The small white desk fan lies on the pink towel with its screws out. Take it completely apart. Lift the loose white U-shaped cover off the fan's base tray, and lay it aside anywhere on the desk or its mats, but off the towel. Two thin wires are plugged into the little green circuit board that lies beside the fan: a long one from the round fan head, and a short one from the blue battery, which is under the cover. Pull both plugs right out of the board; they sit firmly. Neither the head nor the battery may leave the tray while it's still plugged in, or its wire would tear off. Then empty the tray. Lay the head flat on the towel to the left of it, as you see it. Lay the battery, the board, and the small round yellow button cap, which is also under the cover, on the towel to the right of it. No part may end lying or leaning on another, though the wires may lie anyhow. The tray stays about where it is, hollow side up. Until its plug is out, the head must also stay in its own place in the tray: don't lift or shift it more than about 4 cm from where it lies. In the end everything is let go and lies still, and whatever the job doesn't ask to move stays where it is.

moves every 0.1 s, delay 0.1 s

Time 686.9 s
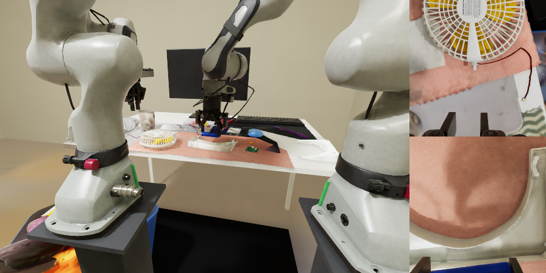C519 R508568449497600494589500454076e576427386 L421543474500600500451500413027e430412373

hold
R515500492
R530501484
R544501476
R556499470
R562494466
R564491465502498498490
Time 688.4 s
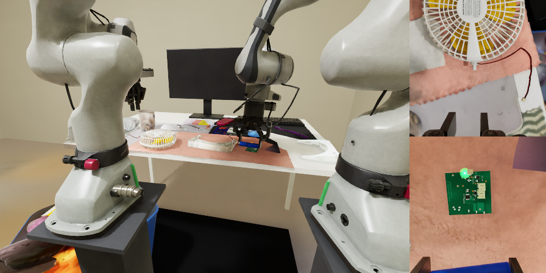C519 R547572428493599490588501453076e582416366 L421543474500600500451500413027e430412373

R527517486503498497490
R518521492503497497490
R512522495502497498490
R506523496
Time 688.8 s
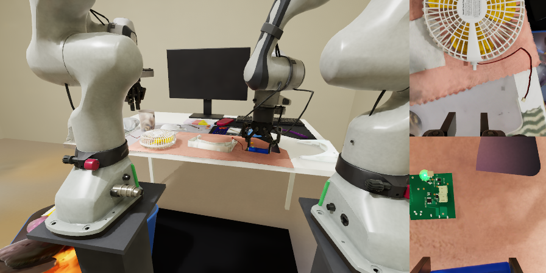C519 R554576424496600493588501453076e583416365 L421543474500600500451500413027e430412373

R503517496
R501511496
R501504497500497498490
R501500499501497498490
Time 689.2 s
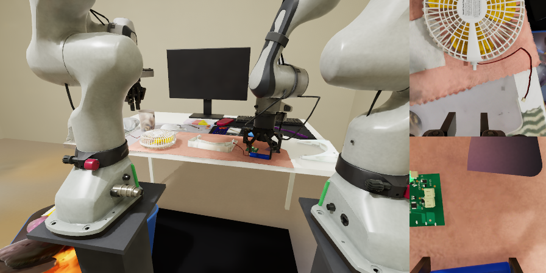C519 R555581423495600493588501452076e585418371 L421543474500600500451500413027e430412373

R501500499501497498514
R502500499501498498506
R502500499501498498512
R502500499500499499508
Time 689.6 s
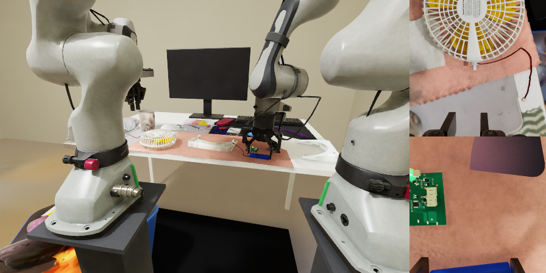C519 R555581423496600493589500454081e585418372 L421543474500600500451500413027e430412373

hold
R502499500
R502488500
R502476500
R502463500
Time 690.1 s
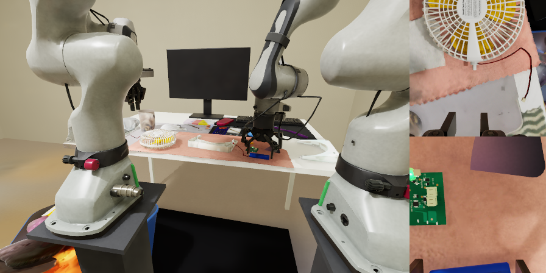C519 R555581423496600493589500454087e584418370 L421543474500600500451500413027e430412373

R504452500502499498500
R507437500504499497500
R508426498505499496500
R507419496506499496500
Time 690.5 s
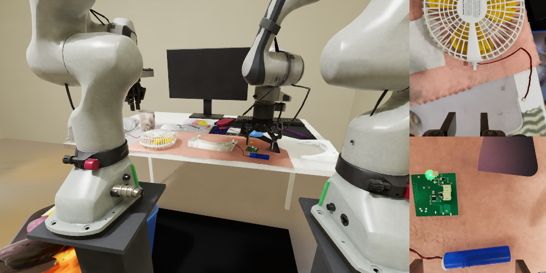C519 R554570425495600492589500454087e580415357 L421543474500600500451500413027e430412373

R504417495507499496500
R502427495506499498500
R500440495505499500500
R499463495503499502500
